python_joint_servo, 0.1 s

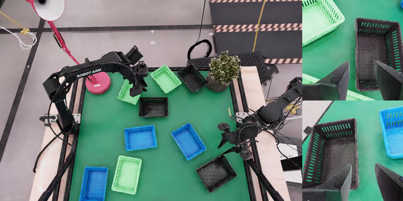R joints 37 29 24 -38 -1 15, -129 -291 115, -45 57 -68, 87 45 -19, 27. L joints 35 107 85 -46 26 26, 178 60 141, -18 -55 -82, -98 0 22, 28. Camera -265 2 1005, 40 3 -92, 0 -100 -3
right.servo_j([0.638, 0.502, 0.413, -0.665, -0.024, 0.256])
right.gripper.move(0.027)
left.servo_j([0.607, 1.869, 1.486, -0.798, 0.460, 0.450])
left.gripper.move(0.028)

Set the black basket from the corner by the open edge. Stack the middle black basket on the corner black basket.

right.servo_j([0.642, 0.509, 0.410, -0.659, -0.036, 0.265])
left.servo_j([0.607, 1.906, 1.535, -0.837, 0.446, 0.454])
left.gripper.move(0.027)
